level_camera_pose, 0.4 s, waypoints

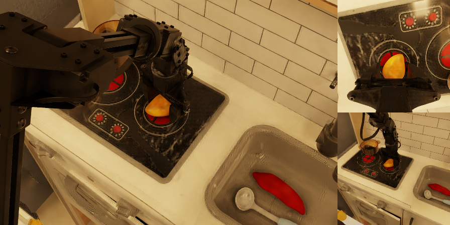R -7 599 379, -1 100 1, -70 -1 71, 49. Camera 689, 0 86 52, 100 0 0
R498650345499600501430499571049

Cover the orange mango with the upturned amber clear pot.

R496640346506600499427505568050
